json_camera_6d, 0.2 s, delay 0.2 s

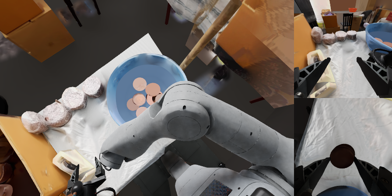R -111 258 752, 1 26 97, -91 -40 11, 73. L -263 283 611, -32 -56 76, 91 -39 10, 82. Camera 831, 0 -26 -97
{"right": {"position": [-0.111, 0.258, 0.752], "rotation": [-0.414, 0.880, -0.233, -0.910, -0.399, 0.113], "gripper": 0.073}, "left": {"position": [-0.263, 0.283, 0.611], "rotation": [-0.242, -0.727, -0.642, 0.914, -0.392, 0.099], "gripper": 0.082}}

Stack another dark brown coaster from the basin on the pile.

{"right": {"position": [-0.112, 0.260, 0.758], "rotation": [-0.414, 0.880, -0.233, -0.910, -0.398, 0.113], "gripper": 0.058}, "left": {"position": [-0.263, 0.283, 0.611], "rotation": [-0.242, -0.727, -0.642, 0.914, -0.392, 0.099], "gripper": 0.082}}
